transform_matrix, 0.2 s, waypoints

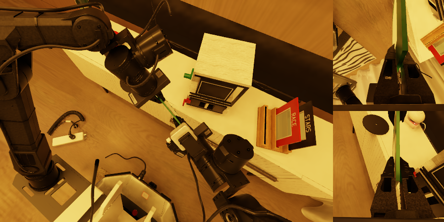R 320 15 497, 46 83 -33, 87 -35 34, 4. L 344 89 512, 22 -36 -91, 88 -34 34, 4. Camera 183 -33 919, 32 21 -92, 54 -84 0
right matrix: -0.171 0.873 0.457 0.320 0.443 -0.346 0.827 0.015 0.880 0.344 -0.328 0.497; gripper: 0.004
left matrix: 0.432 0.876 0.215 0.344 0.870 -0.342 -0.356 0.089 -0.238 0.341 -0.909 0.512; gripper: 0.004

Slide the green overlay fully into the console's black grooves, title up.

right matrix: -0.168 0.871 0.462 0.321 0.439 -0.353 0.826 0.015 0.883 0.342 -0.323 0.498; gripper: 0.036
left matrix: 0.430 0.877 0.214 0.343 0.870 -0.340 -0.356 0.090 -0.240 0.339 -0.910 0.511; gripper: 0.000
